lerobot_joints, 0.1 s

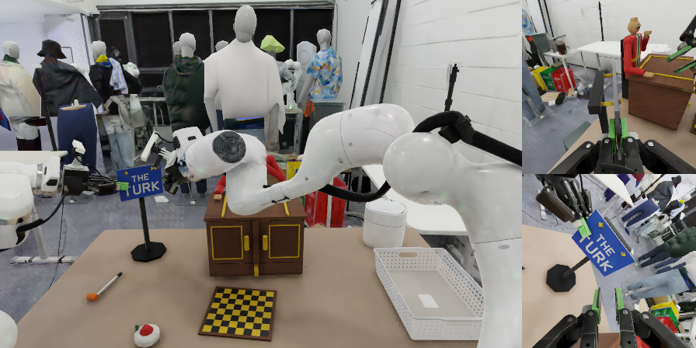R joints 14 35 42 -81 -88 162 23, 583 245 311, 68 60 -42, 67 -28 69, 22. L joints -83 -79 82 -129 17 152 64, 625 396 267, 52 -81 -26, -84 -54 0, 6. Camera -309 -22 623, 94 0 -33, 0 -100 -1
{"right_j1.pos": 14.4, "right_j2.pos": 35.4, "right_j3.pos": 42.2, "right_j4.pos": -81.4, "right_j5.pos": -88.1, "right_j6.pos": 162.4, "right_j7.pos": 22.8, "right_grip.pos": 26, "left_j1.pos": -83.5, "left_j2.pos": -78.6, "left_j3.pos": 82.3, "left_j4.pos": -128.9, "left_j5.pos": 17.5, "left_j6.pos": 152.3, "left_j7.pos": 64.3, "left_grip.pos": 7}

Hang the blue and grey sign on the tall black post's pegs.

{"right_j1.pos": 14.4, "right_j2.pos": 35.4, "right_j3.pos": 42.2, "right_j4.pos": -81.4, "right_j5.pos": -88.1, "right_j6.pos": 162.4, "right_j7.pos": 22.8, "right_grip.pos": 26, "left_j1.pos": -84.5, "left_j2.pos": -78.9, "left_j3.pos": 82.7, "left_j4.pos": -127.2, "left_j5.pos": 17.3, "left_j6.pos": 151.5, "left_j7.pos": 64.8, "left_grip.pos": 0}
